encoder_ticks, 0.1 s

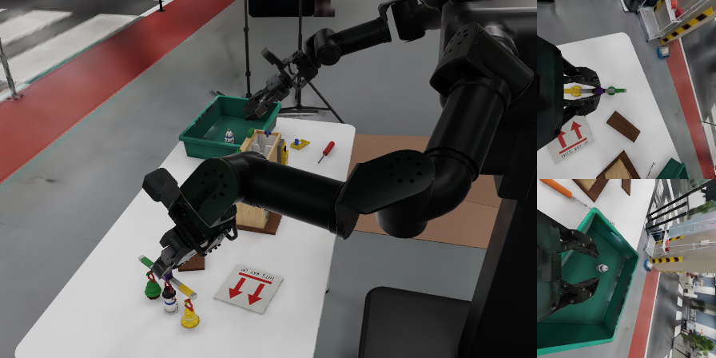R joints -50 -60 65 -76 -65 19 12, 614 -363 108, 69 33 -64, 42 -91 0, 50. L joints -41 63 -36 -88 47 56 -24, 547 411 126, 48 -24 -84, -45 -89 0, 18. Camera 152 1109 837, 21 -82 -54, -97 -25 0
1474,1363,2787,1181,1305,2266,2187,50,1582,2765,1633,1050,2587,2687,1775,18

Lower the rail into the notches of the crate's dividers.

1474,1363,2787,1181,1305,2266,2187,50,1573,2769,1635,1040,2592,2701,1772,5
